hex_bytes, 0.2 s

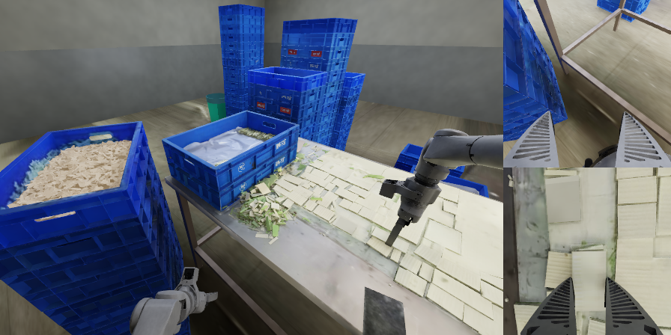R 500 606 474, -7 100 -7, 70 10 70, 57. L -204 843 393, 0 86 51, 100 1 -2, 119. Base. Camera 625, 0 54 84, 100 0 0

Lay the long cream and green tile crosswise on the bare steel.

800800800800800800921800800800800800800023800800800
